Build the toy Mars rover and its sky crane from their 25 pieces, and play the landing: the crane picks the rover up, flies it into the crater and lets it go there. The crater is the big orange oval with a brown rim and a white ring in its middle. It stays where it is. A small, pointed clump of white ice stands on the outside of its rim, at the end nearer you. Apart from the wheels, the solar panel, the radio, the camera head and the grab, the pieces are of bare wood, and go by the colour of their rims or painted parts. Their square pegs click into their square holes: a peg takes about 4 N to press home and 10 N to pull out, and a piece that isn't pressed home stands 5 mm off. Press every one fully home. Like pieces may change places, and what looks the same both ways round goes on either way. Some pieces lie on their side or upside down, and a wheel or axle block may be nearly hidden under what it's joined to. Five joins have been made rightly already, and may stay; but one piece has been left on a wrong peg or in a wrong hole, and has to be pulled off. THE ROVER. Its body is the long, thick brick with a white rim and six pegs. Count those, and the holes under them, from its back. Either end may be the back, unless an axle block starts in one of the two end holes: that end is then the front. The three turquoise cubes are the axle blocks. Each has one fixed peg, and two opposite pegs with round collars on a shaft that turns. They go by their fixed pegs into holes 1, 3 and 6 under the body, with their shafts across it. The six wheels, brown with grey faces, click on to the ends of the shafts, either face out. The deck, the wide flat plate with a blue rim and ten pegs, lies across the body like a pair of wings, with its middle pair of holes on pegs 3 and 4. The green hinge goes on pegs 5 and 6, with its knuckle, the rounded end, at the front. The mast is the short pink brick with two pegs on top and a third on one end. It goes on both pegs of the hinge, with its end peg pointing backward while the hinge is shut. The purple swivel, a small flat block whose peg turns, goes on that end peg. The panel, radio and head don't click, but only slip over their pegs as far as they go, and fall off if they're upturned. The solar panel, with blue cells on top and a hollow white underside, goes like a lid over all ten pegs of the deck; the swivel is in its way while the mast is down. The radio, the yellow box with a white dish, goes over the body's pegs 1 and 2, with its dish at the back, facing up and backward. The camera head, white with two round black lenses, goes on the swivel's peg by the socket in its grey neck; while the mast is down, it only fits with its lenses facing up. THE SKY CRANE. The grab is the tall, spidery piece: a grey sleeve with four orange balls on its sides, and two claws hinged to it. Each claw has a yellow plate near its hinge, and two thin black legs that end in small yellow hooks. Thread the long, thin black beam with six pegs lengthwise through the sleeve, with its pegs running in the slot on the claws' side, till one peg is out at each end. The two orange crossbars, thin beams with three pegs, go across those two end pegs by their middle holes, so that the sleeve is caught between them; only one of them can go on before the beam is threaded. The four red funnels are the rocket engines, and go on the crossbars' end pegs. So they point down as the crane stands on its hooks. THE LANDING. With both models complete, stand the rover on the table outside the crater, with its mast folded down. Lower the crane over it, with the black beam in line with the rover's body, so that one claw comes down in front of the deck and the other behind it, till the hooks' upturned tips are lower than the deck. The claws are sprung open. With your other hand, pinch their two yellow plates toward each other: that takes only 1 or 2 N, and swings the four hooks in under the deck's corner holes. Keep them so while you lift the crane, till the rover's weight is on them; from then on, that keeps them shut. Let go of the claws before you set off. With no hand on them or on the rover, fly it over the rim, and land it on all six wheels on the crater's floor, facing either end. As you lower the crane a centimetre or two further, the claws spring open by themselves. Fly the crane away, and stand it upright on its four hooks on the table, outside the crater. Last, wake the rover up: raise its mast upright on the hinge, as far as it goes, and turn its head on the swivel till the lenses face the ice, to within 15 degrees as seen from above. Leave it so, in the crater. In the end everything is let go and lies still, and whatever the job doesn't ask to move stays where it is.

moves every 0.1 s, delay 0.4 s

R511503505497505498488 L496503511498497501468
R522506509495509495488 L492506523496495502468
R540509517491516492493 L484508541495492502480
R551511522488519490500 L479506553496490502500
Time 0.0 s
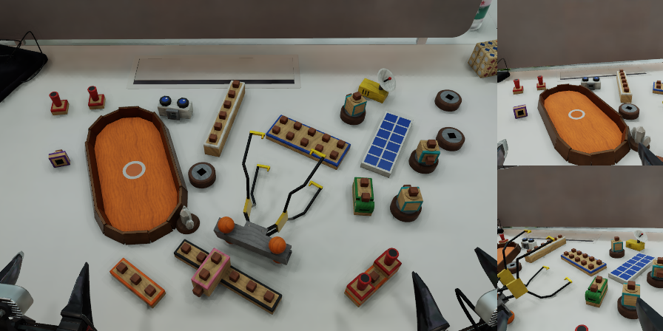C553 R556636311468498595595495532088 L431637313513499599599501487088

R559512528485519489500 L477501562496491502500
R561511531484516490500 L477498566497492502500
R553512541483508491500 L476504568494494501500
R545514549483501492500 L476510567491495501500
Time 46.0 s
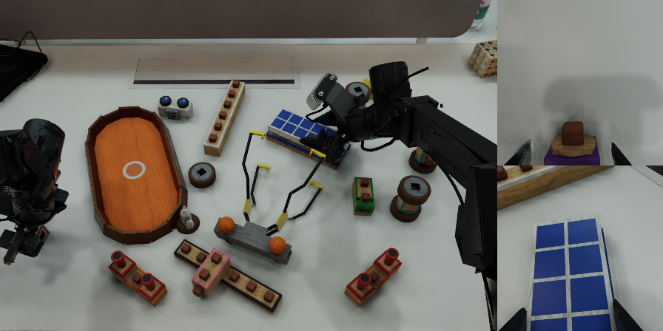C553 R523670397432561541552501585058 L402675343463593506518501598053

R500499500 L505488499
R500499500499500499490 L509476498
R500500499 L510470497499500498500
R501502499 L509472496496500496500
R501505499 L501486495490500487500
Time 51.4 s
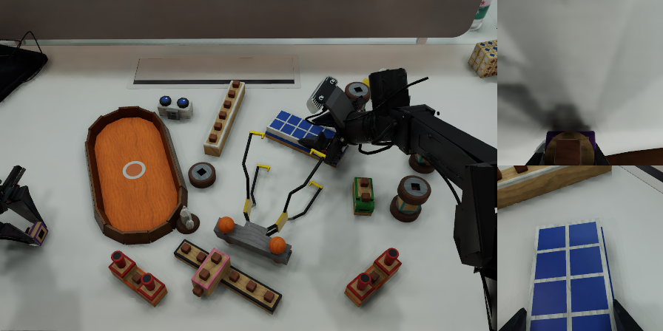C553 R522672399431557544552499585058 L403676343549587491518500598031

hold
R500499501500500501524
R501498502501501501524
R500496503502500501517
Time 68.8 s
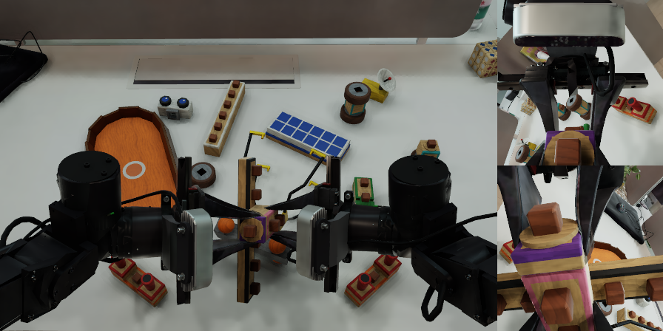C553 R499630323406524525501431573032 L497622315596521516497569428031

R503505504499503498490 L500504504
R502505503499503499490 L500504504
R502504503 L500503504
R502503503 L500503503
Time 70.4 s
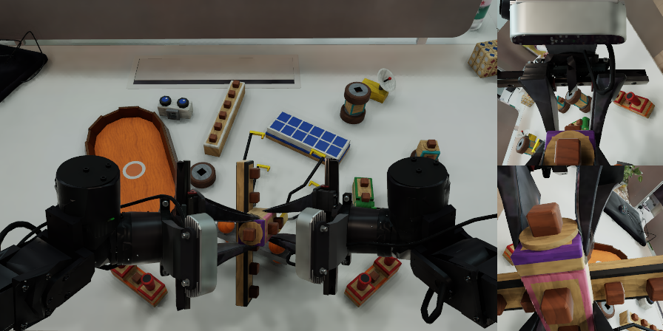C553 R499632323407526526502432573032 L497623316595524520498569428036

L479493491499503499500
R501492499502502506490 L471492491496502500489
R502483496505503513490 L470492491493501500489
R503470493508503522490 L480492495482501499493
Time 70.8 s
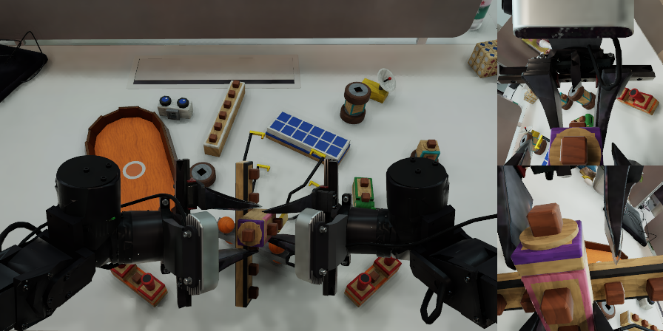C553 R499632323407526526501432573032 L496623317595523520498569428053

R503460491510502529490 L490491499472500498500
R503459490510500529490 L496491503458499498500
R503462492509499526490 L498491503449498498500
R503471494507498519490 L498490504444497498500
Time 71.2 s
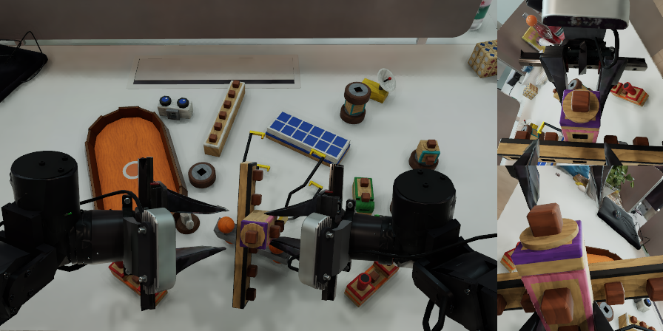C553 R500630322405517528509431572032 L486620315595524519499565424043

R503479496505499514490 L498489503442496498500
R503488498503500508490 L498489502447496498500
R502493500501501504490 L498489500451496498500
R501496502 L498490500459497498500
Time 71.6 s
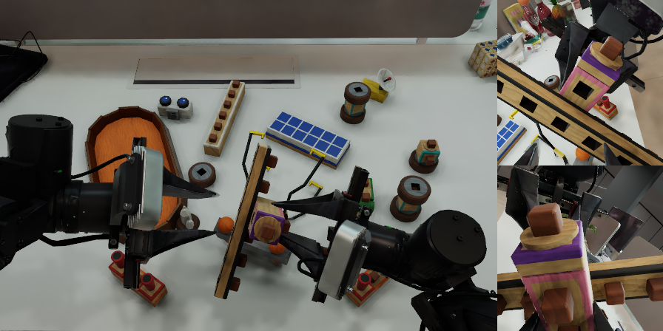C553 R500619319405484527530431565031 L484616318596528509503522403043

R501498503 L499491500465498498500
R501498503 L499493498475499498500
R501498503 L499493497482500498500
R501498503 L500494497490500498500
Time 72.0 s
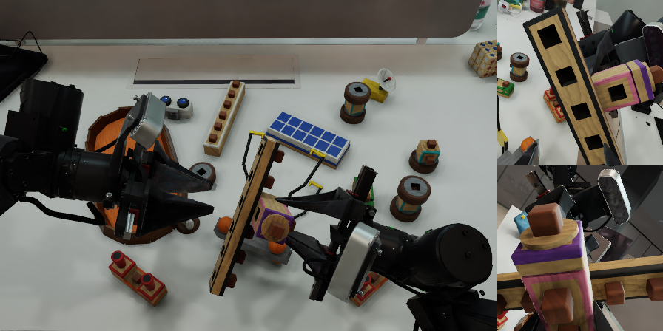C553 R501615317406475524535431564031 L484612321596528499510462408043

R501498502 L500495497494501498500
L500496497497501498500
L500496497498501498500
L500497497
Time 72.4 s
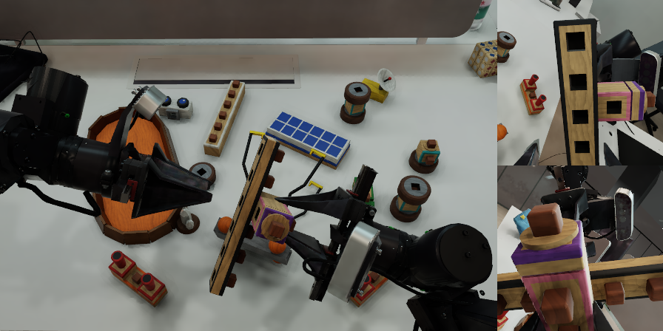C553 R501615317407475525535432564032 L483611322596527494512438423043

L500497497
L500497497
L500498498
hold
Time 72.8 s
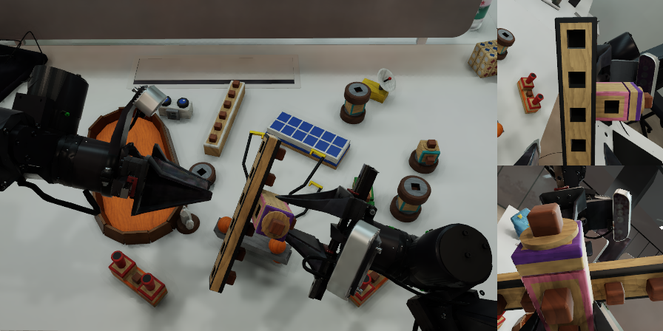C553 R501615318407474526536432564032 L483611322596526494513435425043

hold
hold
L510502498
L521505497501501500500
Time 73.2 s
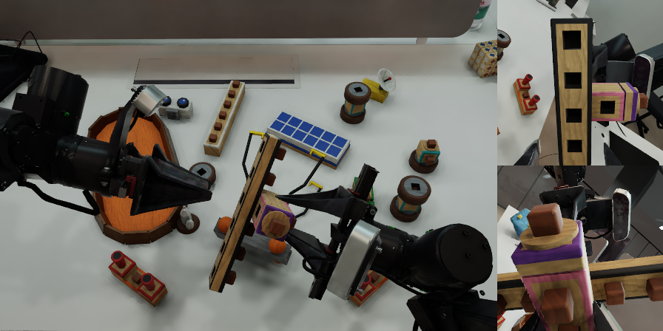C553 R501615318407474526537432563032 L484610322597525493511435425043

L527507498
L527507501
L520506503
L515504504
L508503505
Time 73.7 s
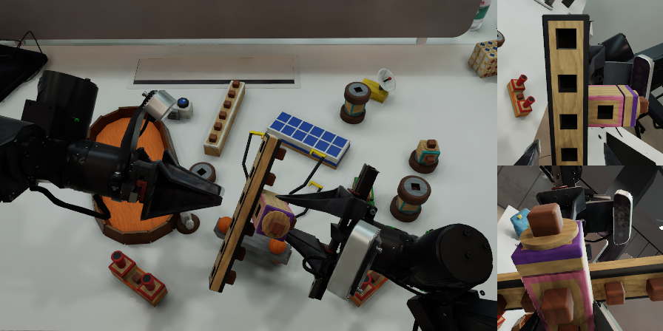C553 R501615318407474526537432563032 L488611320597524491509434426043

L504501504
L501502504501498501476
L501502504501499501476
L501501503501499500486
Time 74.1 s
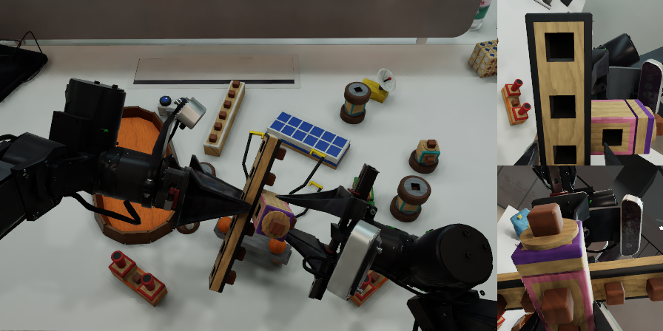C553 R501615318407474526537432563032 L495613319597524491509434425043

L501500502501500500489
L502500502501500500489
L501500502501500500489
L501500501
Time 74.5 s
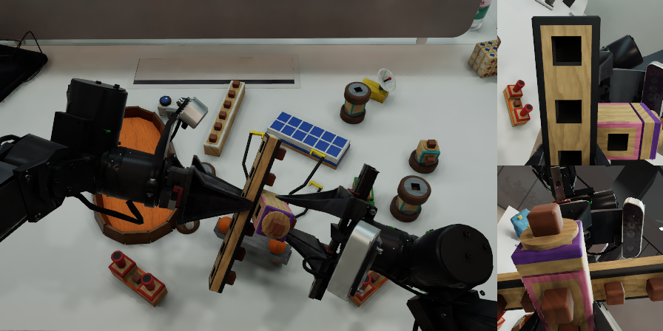C553 R501615318407474526537432563032 L495613320597525492510434425031

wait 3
R502503500499501500490
R504505500497502500490
R506507500496503500490
R506509501496504500490
R506510502495504500490 L499499501
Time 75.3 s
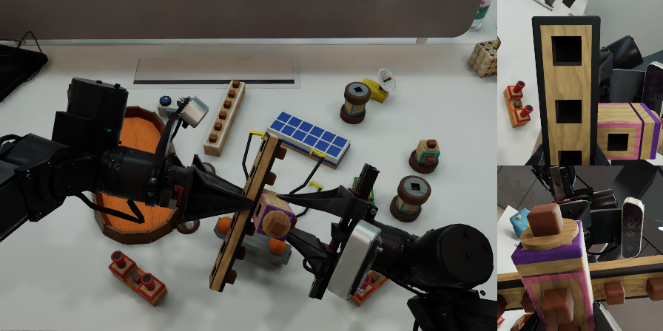C553 R501615318407474526537432563032 L495613320597524492510435425031

R506512502494504499490 L498498501
R507514502493504499490 L497498502
R508516503492504499490 L497497503
R512517502493503498490 L496497503
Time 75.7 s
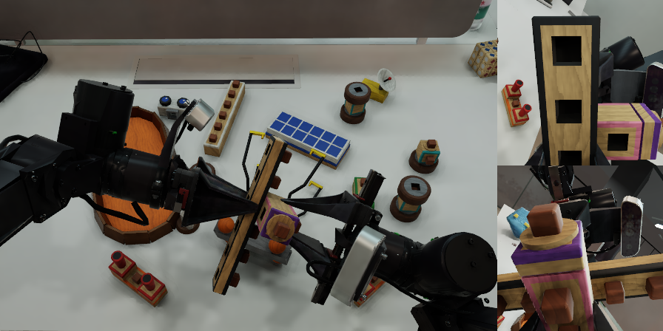C553 R503616317408473529540433563032 L496614319596525491510435425031

R516517501494502498490 L495496504
R514516503494502498490 L494495506502498499490
R504508499497499499490 L499496498
R499503498 L503500494
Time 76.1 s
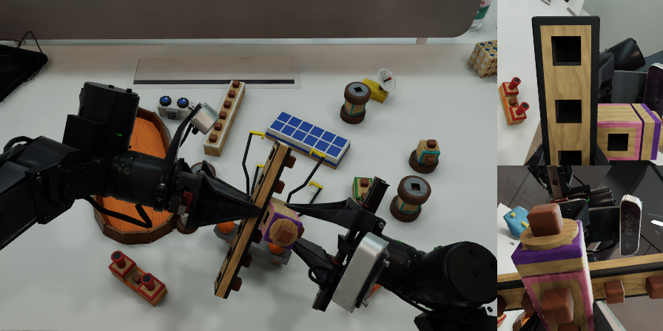C553 R504617315409473531541434563032 L498615318596525489509434426031

R499502498 L502501495
R500502498 L501502497
R500501498 L500502498
R499501498
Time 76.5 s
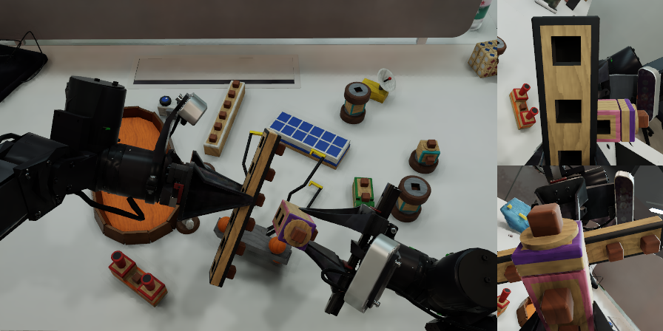C553 R508620317410476536542437565032 L495613321597525493511436424031

hold
hold
hold
hold
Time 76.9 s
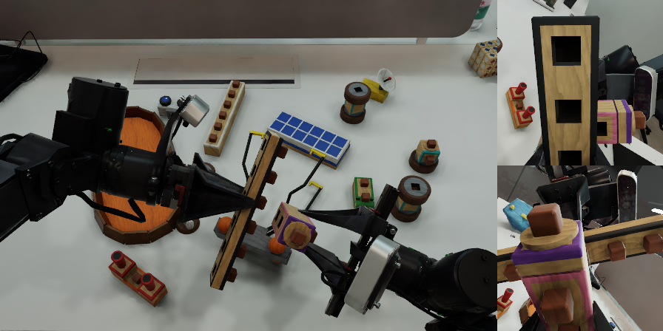C553 R508621317409476535542437566032 L495613321597525492510436424031

R510505498499500500490
R520509496497501499490
R529514500487508498490
R532516505478514497490
R537523512467520496490
R542531516460524495490
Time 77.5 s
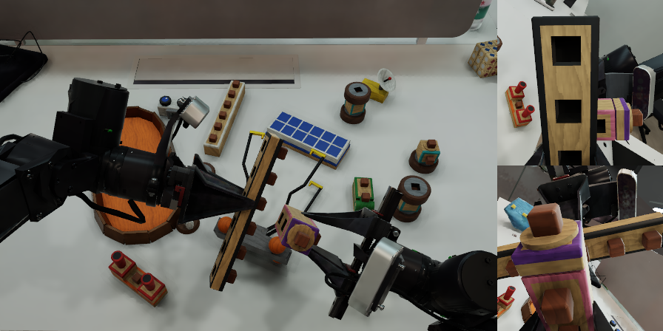C553 R510622316409477535541438567032 L495614320597525492510435425031

R545536514456526494490
R546538512455526493490
R547538510456526493490
R547539507457526493490
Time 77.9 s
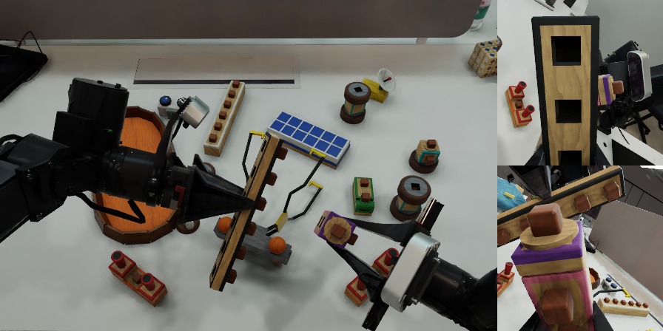C553 R523626317417492555552454572032 L495614320597525492510435425031

R547536505458525493490
R547533503459525493490
R547532502460524492490
R547531501460523492490
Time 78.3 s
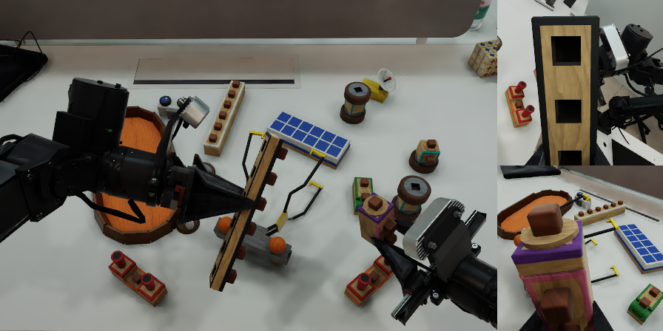C553 R540637323440534573573486566032 L495614320597525492510435425031

R547530500460522491490
R547529499460521491490
R546528498460519491490
R545526497460517492490
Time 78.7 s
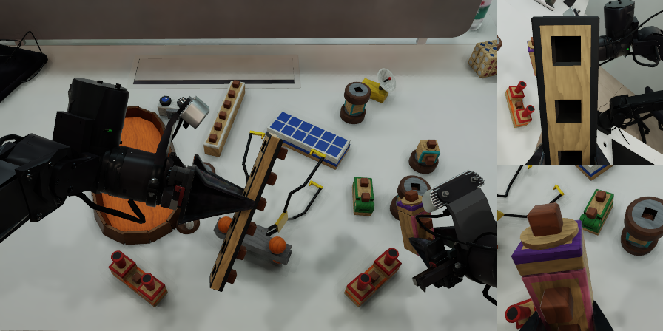C553 R560650327472578557592506538032 L495614320597525492510435425031

R538522495465513493490
R531518493470510494490
R518520492480505497490
R510525492488503498490
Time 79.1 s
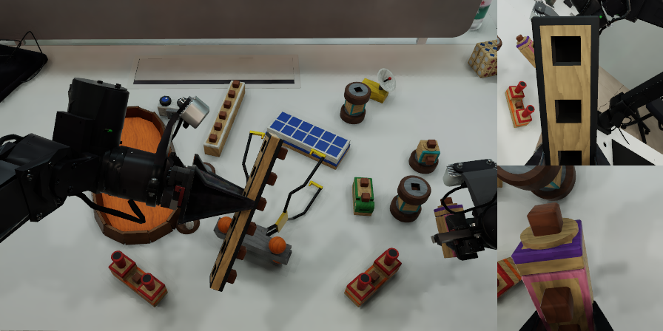C553 R577661331493598517599505510032 L495614320597525492510435425031

R503522493493501499490
R501518496497500500490
R500509497
R500503497
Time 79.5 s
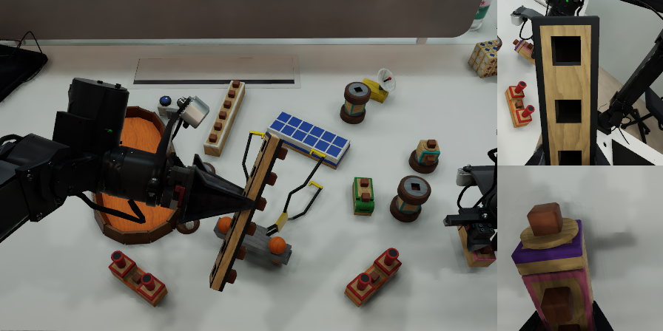C553 R586670330499600491600501500032 L495614320597525492510435425031

R500502497
R499502497
R499502496499500500524
R500502497499500500524
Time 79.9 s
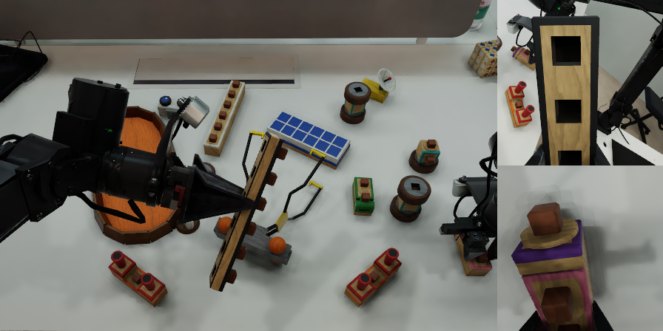C553 R586674330500599489600500499032 L495614320597525492510435425031

R500500496498500501517
R500499497
R499498498
hold
hold
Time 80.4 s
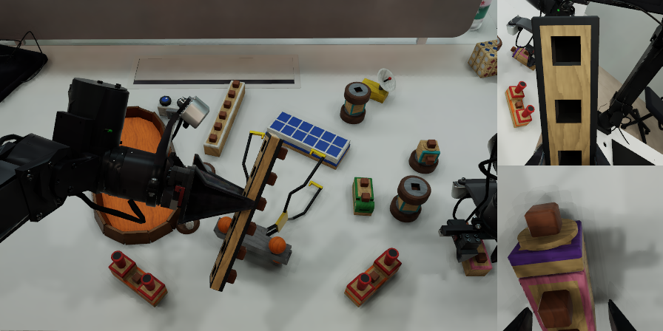C553 R586675330500599489600500499054 L495614320597525492510435425031

hold
hold
hold
hold
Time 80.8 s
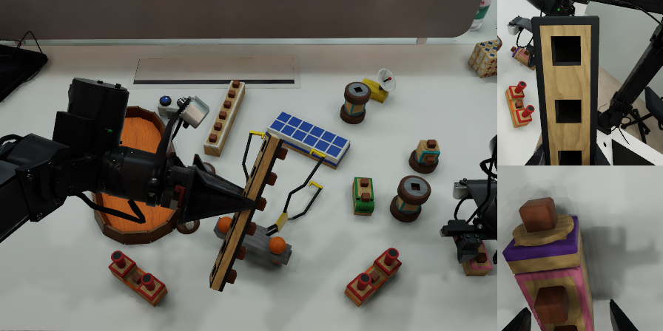C553 R586674329500599488600500499054 L495614320597525492510435425031

R500488501 L501503504493495502490
R500476503 L501506507487490504490
R495466503503502501500 L501511514476480506490
R489462502504504502500 L502513519468473506490
R477467500510512505500 L503514524462468502490
R468474499515518507500 L503514526459465498490
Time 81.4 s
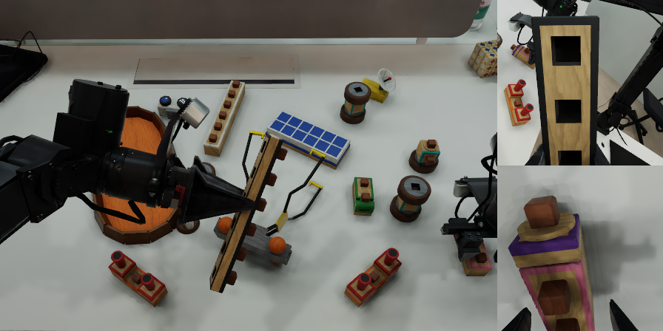C553 R586672330499599488600500499054 L495615321596525493513431428031

R454474500520525514500 L503513526459464493490
R445470504524530519500 L503512527460464489490
R438467504523531528500 L502510525464467486490
R436465505521529533500 L501508524468469484490
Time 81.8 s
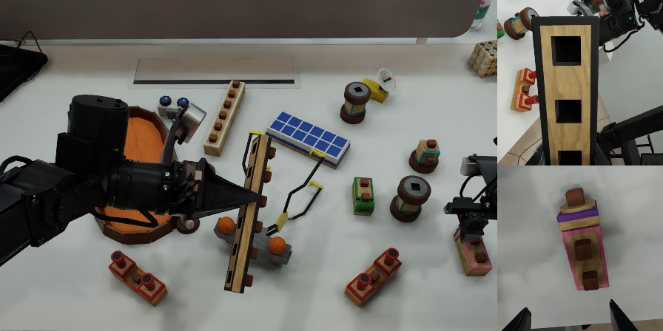C553 R581659330495600497600504491054 L495621326594532511534411469031

R435464505516525538500 L501505521474474484490
R434461504513521541500 L501503518479479485490
R434460504507514544500 L501501515486484488490
R434459503503509546500 L500500512490488491490
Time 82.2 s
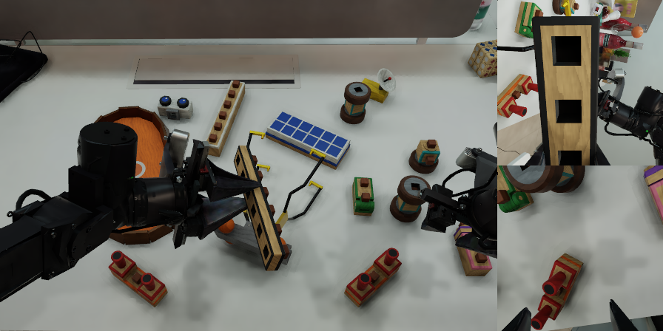C553 R561649328474593527587535465054 L496628333589532533524407527031

R439462503499503543500 L500498509495492494490
R445463502496499539500 L500497506499495497490
R455467502495497531500 L500497505501497499490
R462472500495496525500 L499497505
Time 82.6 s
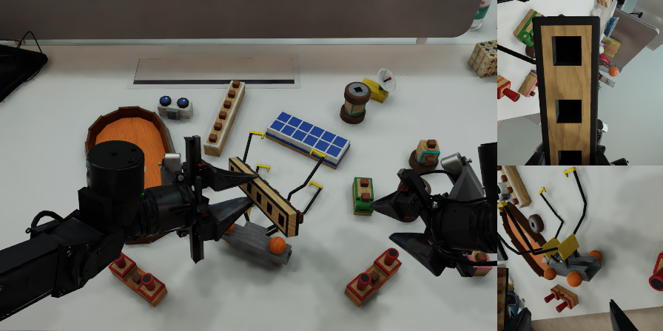C553 R536637327442567546550574454054 L497631337585529545501415553031

R473480500497496518500 L499497505
R481484501498496513500 L499497505
R490490501499498508500 L499497504
R496492501501499504500 L500498503
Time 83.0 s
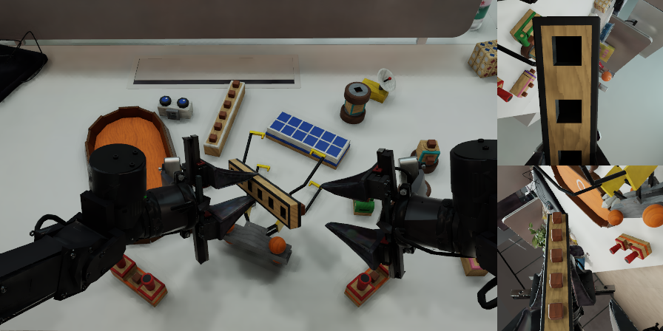C553 R517626327418540541515584448054 L497631337584528547496417556031

R499494501502500502500 L500498501
R499496501
R499496501
R499495501
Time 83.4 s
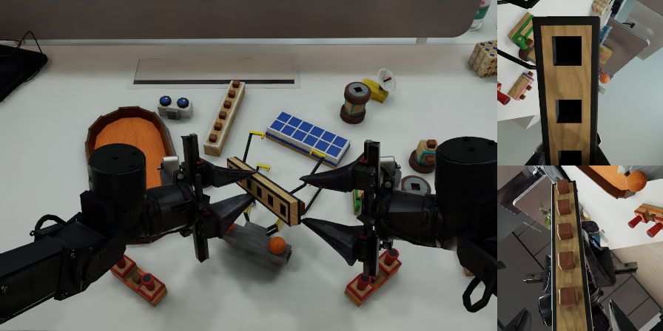C553 R511623326412530536506583444054 L496631338583527548495417555031

R499497501
R500498501
hold
hold
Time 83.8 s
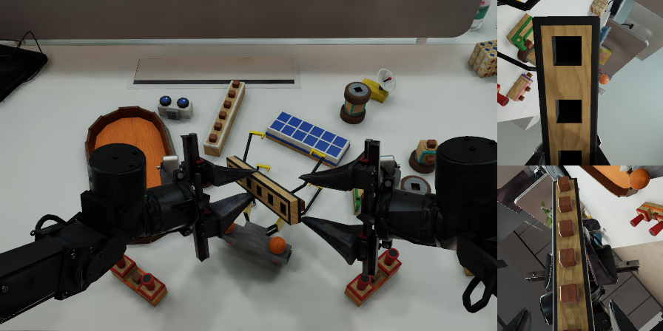C553 R511622326412529536505583445054 L496631339583527549495417555031

hold
hold
hold
hold
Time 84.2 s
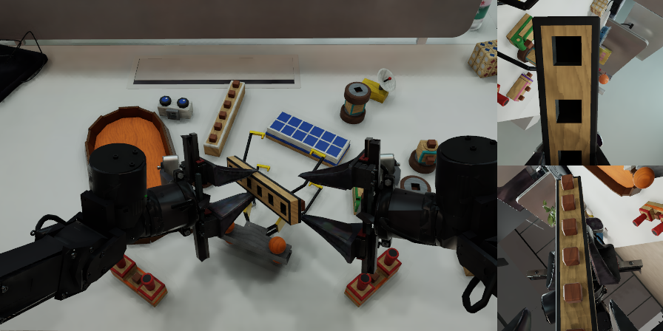C553 R511622327411529536505584446054 L496630339583527549495417555031

R491503505
R482505510
R477507512
R478505513
R483503511
R487502509
R493500506
R497499504
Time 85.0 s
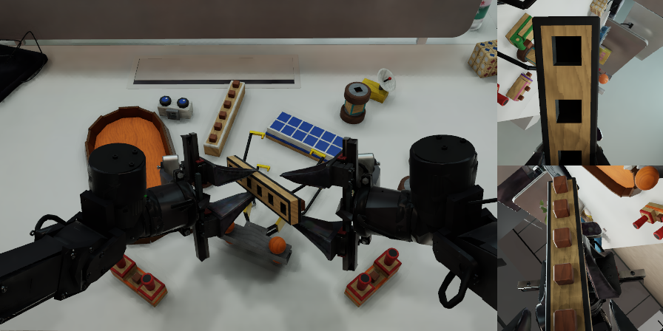C553 R504624329411529535506583445054 L496630338583527549495417555031

R500499503501501500465
R500499502501501500465
R500499502501500500477
R500500501500500500488
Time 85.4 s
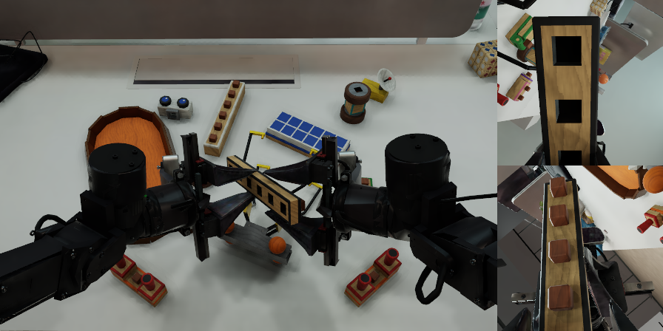C553 R500626331411529536505584445054 L496630338583527549495417555031

R500500501500500500488
R500500501500500500488
hold
hold
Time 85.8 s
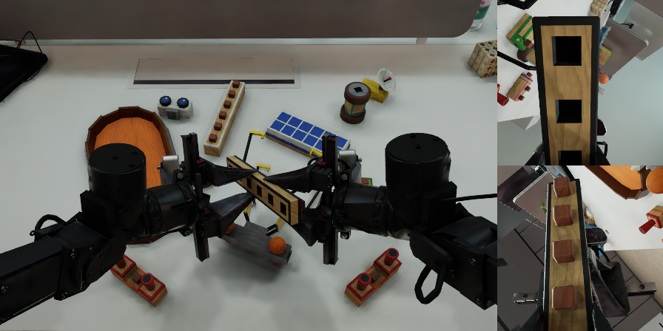C553 R500625331411529536505584446031 L496630339583527549495417555031

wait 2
L501500500500500500524
L501501500500501500524
L500501500500500500517
L499502501
R499500496507496496490 L489500497
R499501492514493491490 L479497492
R500504488525486484490 L469497485502501503485
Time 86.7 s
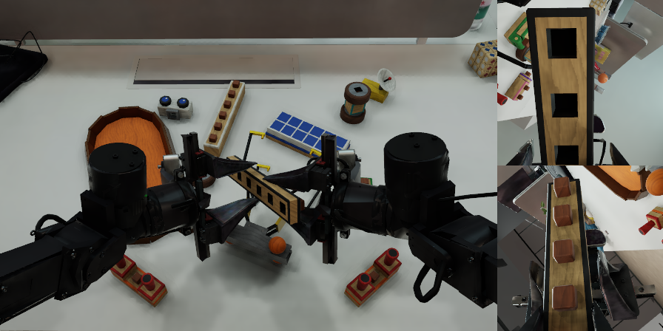C553 R500626332411529536505584446031 L497630338583526548495416555053

R500505486533481479490 L465501481505502506485
R500506484539476476490 L466512483513504513491
R500506482542474475490 L469521486520505518500
R500505480543470476490 L465530487528507526500
